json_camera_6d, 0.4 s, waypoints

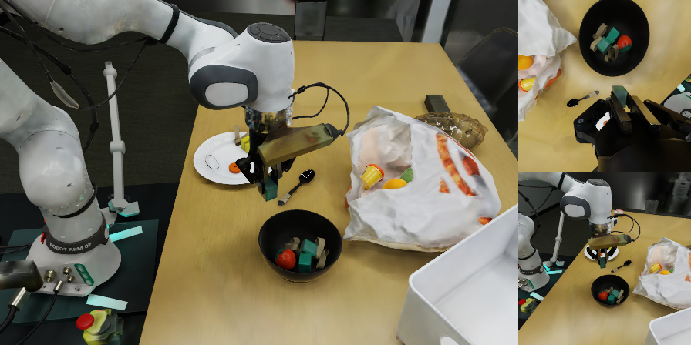R 18 26 929, 0 73 68, -89 32 -34, 27. Camera 752, 1 -76 -65
{"arm": {"position": [0.018, 0.026, 0.929], "rotation": [0.465, 0.604, -0.647, -0.885, 0.316, -0.341], "gripper": 0.027}}

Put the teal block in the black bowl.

{"arm": {"position": [0.060, 0.114, 0.919], "rotation": [0.467, 0.573, -0.674, -0.884, 0.296, -0.362], "gripper": 0.000}}
